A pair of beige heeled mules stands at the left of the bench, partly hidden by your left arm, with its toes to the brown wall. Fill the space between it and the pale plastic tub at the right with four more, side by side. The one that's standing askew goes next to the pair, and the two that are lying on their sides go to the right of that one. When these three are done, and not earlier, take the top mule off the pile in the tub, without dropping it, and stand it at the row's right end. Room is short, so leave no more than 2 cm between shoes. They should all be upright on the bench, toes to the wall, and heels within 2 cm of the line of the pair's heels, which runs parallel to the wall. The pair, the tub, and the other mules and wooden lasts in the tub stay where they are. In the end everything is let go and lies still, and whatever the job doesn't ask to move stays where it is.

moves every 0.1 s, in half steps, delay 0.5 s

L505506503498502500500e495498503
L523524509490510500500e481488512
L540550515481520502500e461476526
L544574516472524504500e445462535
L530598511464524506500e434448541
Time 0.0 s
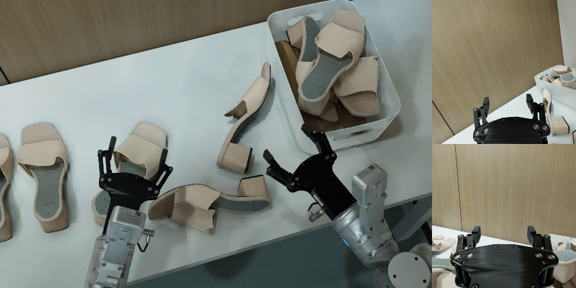C563 R527700350442493581419504442071e607713229 L469693344518488598596523485072e444709201

L503614503457524507500e428436539
L464622494453516508500e429428535
L421618485451508510500e430422528
L393604476453500510500e436420521
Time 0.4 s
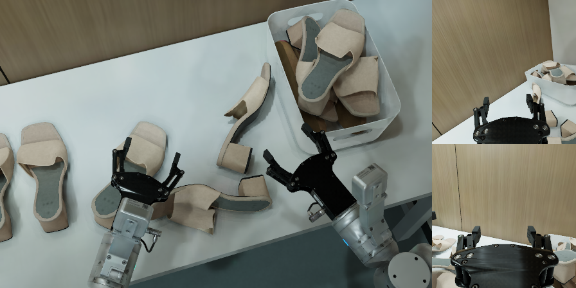C563 R527700350442493581419504442071e607713229 L475700346527497596594520474071e439705205

L369582473459492509500e444424512
L373560472468490505500e456434505
L391538476477488503500e469450501
L428520484485492503500e482468500
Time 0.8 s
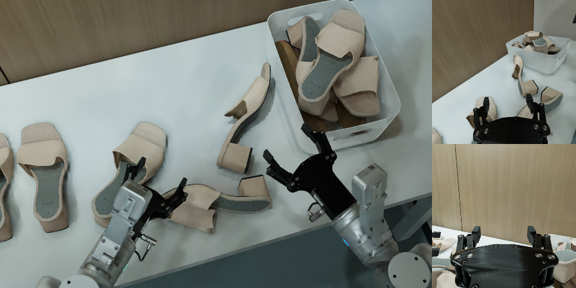C563 R527700350442493581419504442071e607713229 L474724345541528587589510455071e426693212

L471506494493498503500e494486501
L492500500
hold
hold
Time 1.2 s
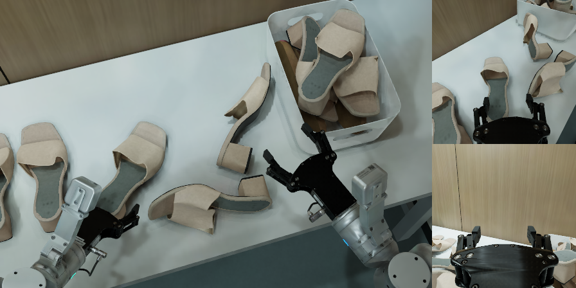C563 R527700350442493581419504442071e607713229 L452740340536551578591501458071e416680214

hold
hold
L506518510489500504500
L513532517480498508500
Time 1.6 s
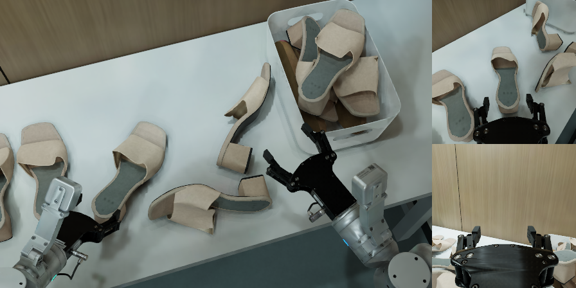C563 R527700350442493581419504442071e607713229 L445742338533556576592500460071e414677214

L515518518487500505500
L509514516495500503500
L503522513
L510524510498500502500
L508518510
L506514510498500502500
L505514507
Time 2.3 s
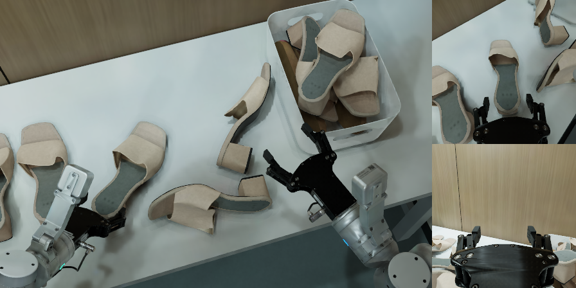C563 R527700350442493581419504442071e607713229 L447746341531564571592499460071e417677220

L505514507498500502500
L505514507
L505510505
L503506503
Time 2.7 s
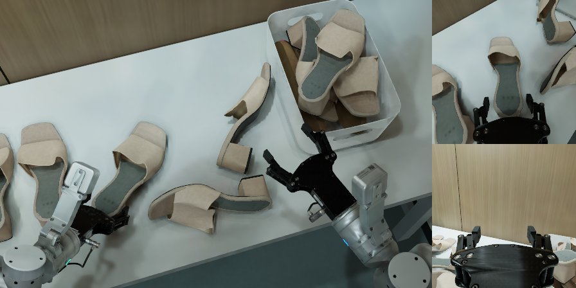C563 R527700350442493581419504442071e607713229 L448750343530565570592500461071e419678223

hold
hold
hold
hold
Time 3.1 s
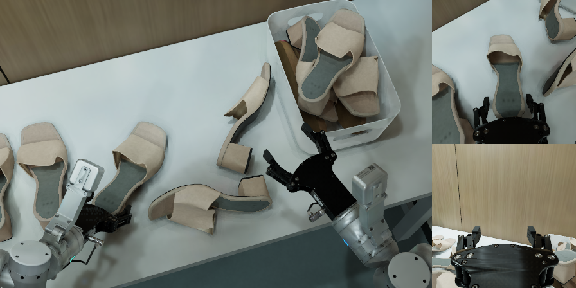C563 R527700350442493581419504442071e607713229 L448753344529566569592500461071e421679225

L500500500498500500460
L500498500498500500460
L500496500500500500460
L500496500500500500460
L499476504502494500460
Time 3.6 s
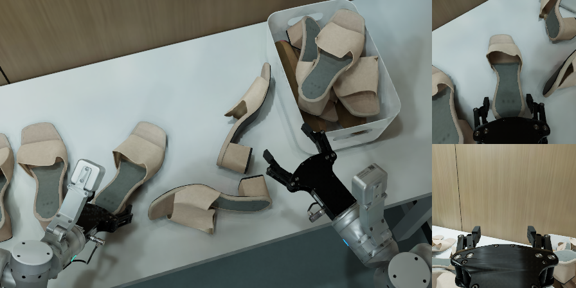C563 R527700350442493581419504442071e607713229 L449753345529566569592500461071e422679225

L496456507502486500460
L497458512504476499490
L497474514507470497490
L500490510507466497490
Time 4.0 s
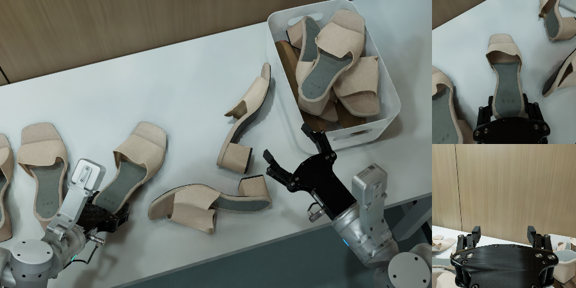C563 R527700350442493581419504442071e607713229 L449753344529567568592500461054e422679225

L501494513507466497490
L505496513505468497490
L505496515505466497490
L505496515507466497490
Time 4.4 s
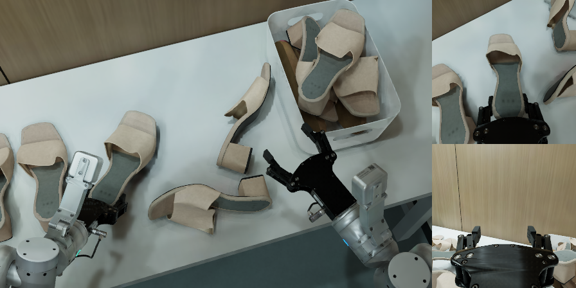C563 R527700350442493581419504442071e607713229 L447747346520565573596501473054e421680224

L507498514507466497490
L503498513506466499490
L503498515507466497490
L504500509503480497490
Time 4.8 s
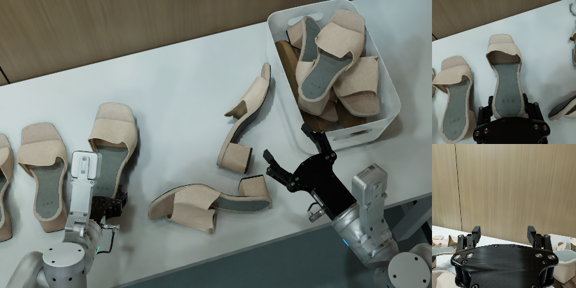C563 R527700350442493581419504442071e607713229 L446747349500562578600502498054e425685223

L505500505
hold
L498496502
L500496502
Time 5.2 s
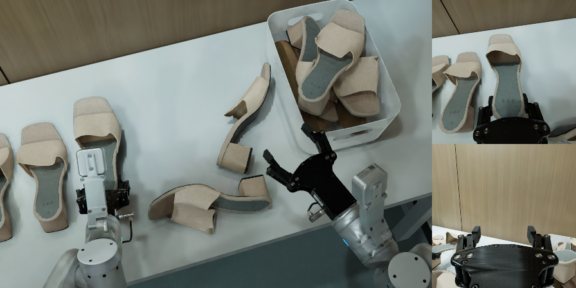C563 R527700350442493581419504442071e607713229 L445746352480558579597501524054e432691225

L500496502
L500496502
hold
hold
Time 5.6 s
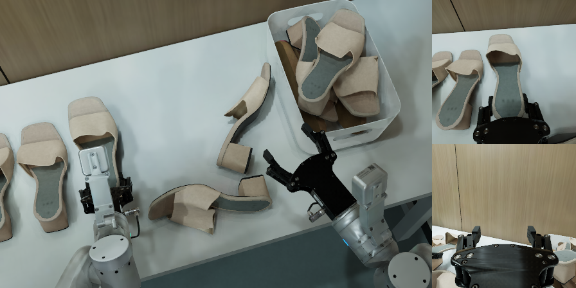C563 R527700350442493581419504442071e607713229 L446747352477558578596500529054e435693227

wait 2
L491510496492502500490
L485518493486502499490
L481512494488500499490
L488512497
L494514501
L496518499
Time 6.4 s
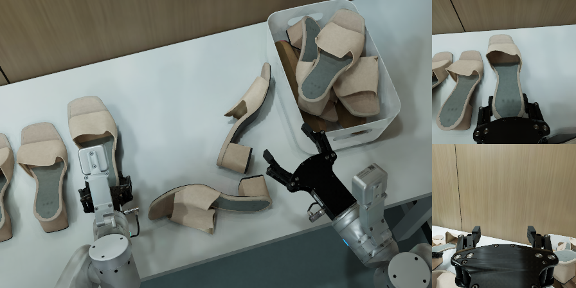C563 R527700350442493581419504442071e607713229 L446747352477559577596500529054e435693227

L500518498498502500490
L499520496
L498520498
L500514498
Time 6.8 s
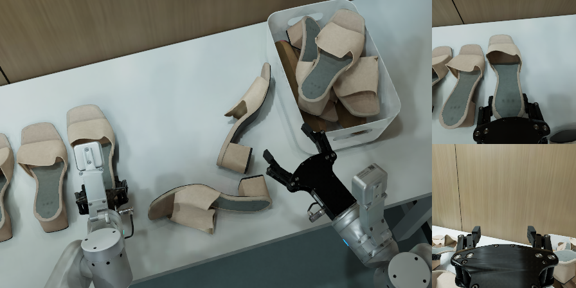C563 R527700350442493581419504442071e607713229 L444749351478564573596501528054e435691228

L500508498
L500504498
L500504498
L500504498
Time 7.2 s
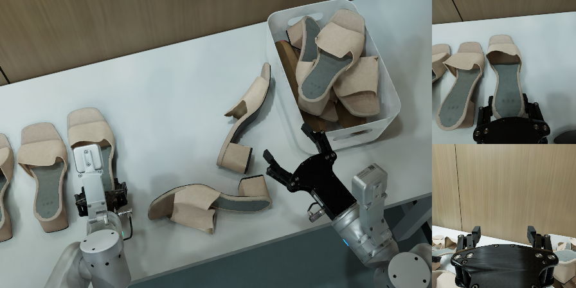C563 R527700350442493581419504442071e607713229 L443752351478565573596501528054e435692228

L500504498
L500504498
hold
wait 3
L500500500498500502517
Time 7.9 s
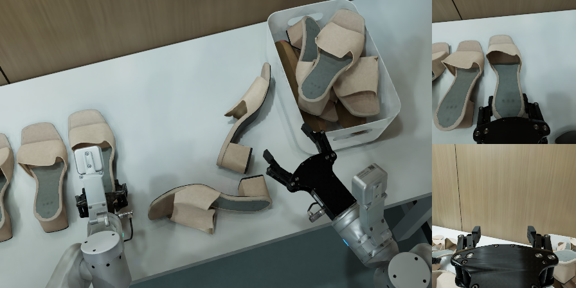C563 R527700350442493581419504442071e607713229 L443753351478565573596501528054e435692228

L500500500498500502517
L500500500500500500515
L500502500500500500505
hold
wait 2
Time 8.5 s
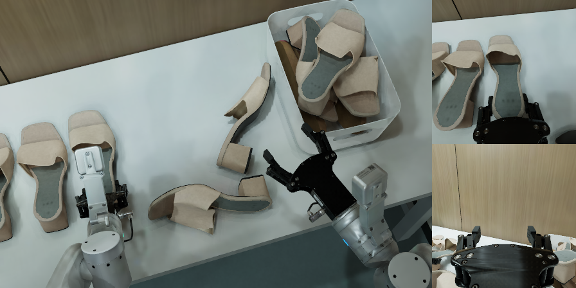C563 R527700350442493581419504442071e607713229 L443753351478565573596502528060e435692228

L506460483
L510420465
L500408463507514497500
L492418461511528498500
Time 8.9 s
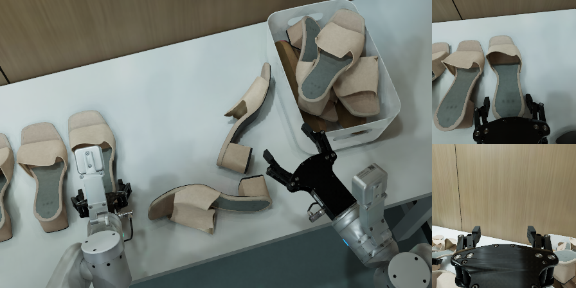C563 R527700350442493581419504442071e607713229 L443753351478565573596502528070e435692228

L476438460510532500500
L479448467511534498500
L474460470511534498500
L474466472510534500500
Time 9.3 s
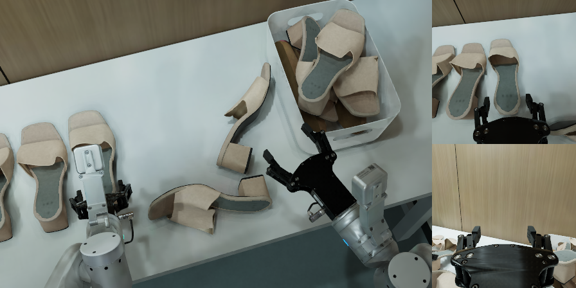C563 R527700350442493581419504442071e607713229 L445744347480565573597501525070e431690224

L473470474510534500500
L475468476513534499500
L470472477512534501500
L470474477510534500500
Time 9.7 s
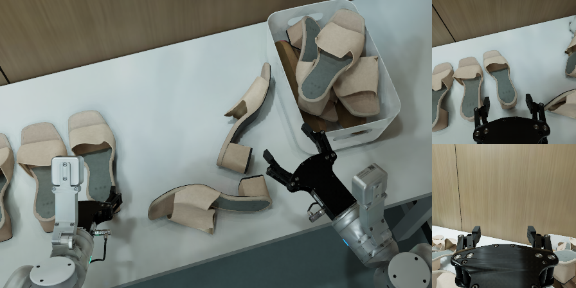C563 R527700350442493581419504442071e607713229 L443731340500559581600498501070e417682212

L472472477511532498500
L472472479511532498500
L478484487506518501500
L486494499
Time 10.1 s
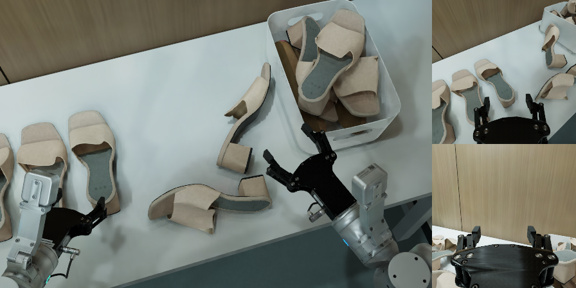C563 R527700350442493581419504442071e607713229 L440725335523552582597497474070e410674204

hold
hold
hold
R498520500493488494500
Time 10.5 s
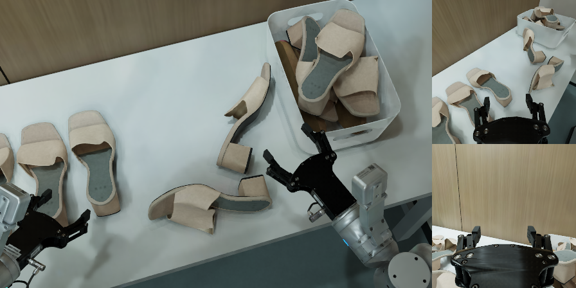C563 R527700350442493581419504442071e607713229 L437720331543546578588499453070e408670202

R498542500487476487500
R507552506485474482500
R505550507485474484500
R503550507483474484500
R503550505483474484500
R503550505485474484500
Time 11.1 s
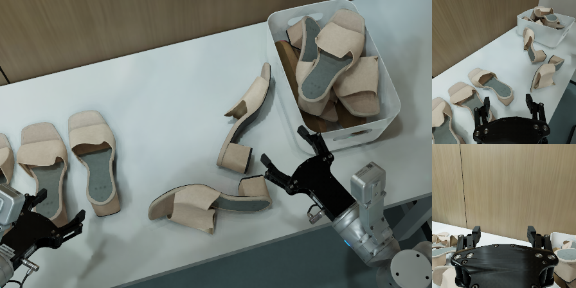C563 R526703349436497577423504436071e609712231 L436719331543546578588500452070e408669202

R505550507485474482500
R503550507484474482500
R503548507483474484500
R503548507485472484500
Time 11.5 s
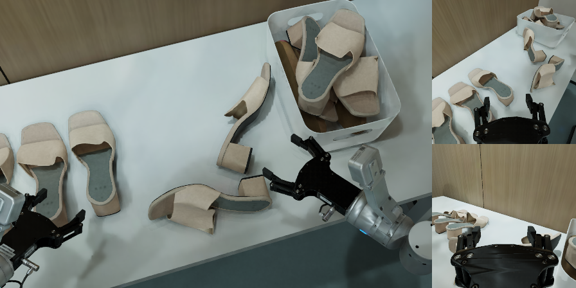C563 R526714349423513562438503422071e615708239 L436719331543546578588500452070e408669202

R505548507485472484500
R504526509492486490500
R502522509493488492500
R500532500490484490500
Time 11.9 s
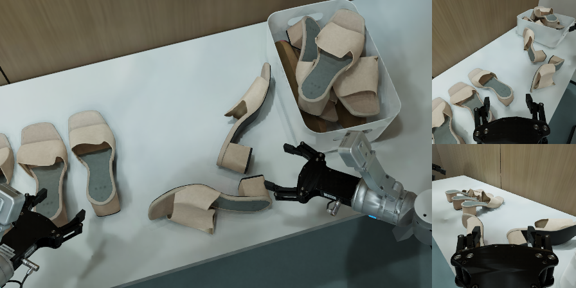C563 R525724349415529543455499411071e617703249 L436719331543546578588500452070e408669202

R501528506490484490500
R499512506495492495500
R499512506497494497500
R498516500495490495500
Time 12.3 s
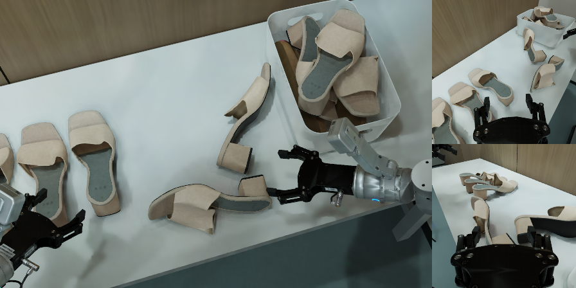C563 R526732350412540526469494405071e615698259 L436719331543546578588500452070e408669202

R498516502495490495500
R497512503497492495500
R500516502495492495500
R498514502495492497500
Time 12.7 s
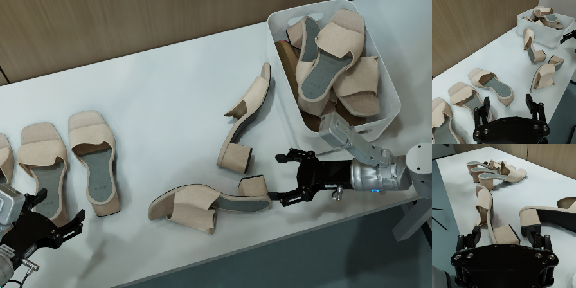C563 R526737350412546516477490403071e611695265 L436719331543546578588500452070e408669202

R497508503497494497500
R498504502e500488510
Re507492506
R506502501
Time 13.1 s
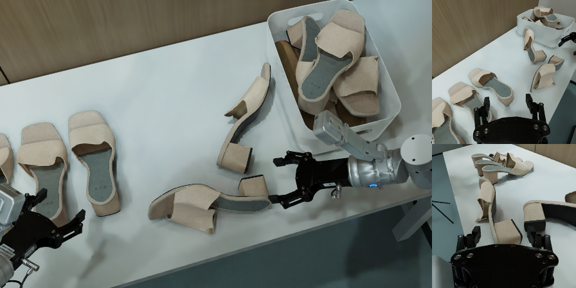C563 R526740350413549509483488402071e608693269 L436719331543546578588500452070e408669202

R503500503
hold
hold
hold
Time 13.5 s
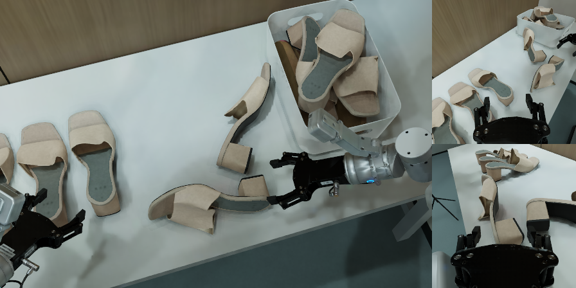C563 R525742350414550504487486402071e606691272 L436719331543546578588500452070e408669202

hold
R491522502
R485544505
R475556501
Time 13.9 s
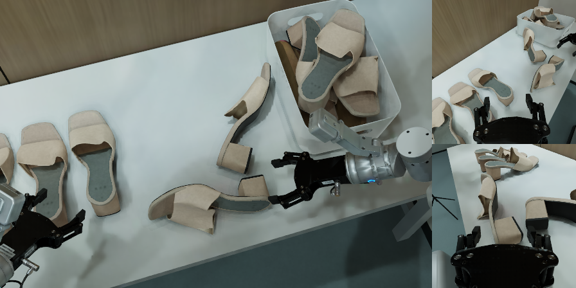C563 R526742350414551505486486402071e605691273 L436719331543546578588500452070e408669202

R475554501
R474548498
R472544498
R481526494
R490510490500500502500e505506495
R502504474503500507500
